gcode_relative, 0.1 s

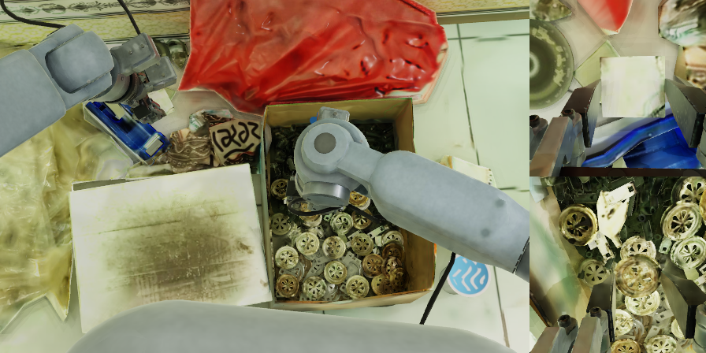R 327 -41 79, -3 2 -100, -9 -100 -2, 37. L 496 242 58, 19 -19 -96, -85 -52 -7, 48. Camera 98 13 1178, 24 2 -97, 10 -100 0

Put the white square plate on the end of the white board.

T1 G91 G1 X0.4 Y8.3 Z24.4 A0.7 B-0.1 C-0.4 S30.9
T2 G91 G1 X-6.5 Y4.4 Z20.7 A0.4 B-0.1 C4.2 S36.9
